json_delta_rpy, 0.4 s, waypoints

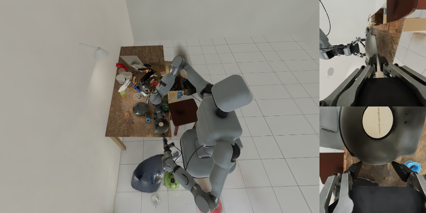R 381 -234 34, -5 15 -99, 98 17 -2, 84. L 350 -68 43, 15 -97 -19, -5 19 -98, 6. Camera 398 384 1274, -2 -53 -85, -100 5 -1

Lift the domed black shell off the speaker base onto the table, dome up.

{"right": {"position": {"x": -3.5, "y": 11.5, "z": -5.2}, "rotation": {"roll": 1.2, "pitch": 0.5, "yaw": 1.1}, "grip": 0.80}, "left": {"position": {"x": -2.0, "y": -6.0, "z": -5.6}, "rotation": {"roll": -0.7, "pitch": 0.0, "yaw": -0.8}, "grip": 0.02}}
